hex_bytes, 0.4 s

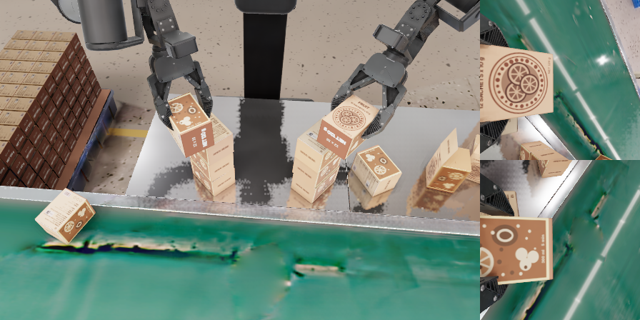R -120 581 538, 22 91 -36, -87 1 -50, 68. L 219 582 524, -51 71 -48, -70 -2 71, 73. Camera 859, -1 80 60, 100 2 0

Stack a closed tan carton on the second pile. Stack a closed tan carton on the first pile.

6DE5BB7DA8818036FF70A781A2886480880A807645
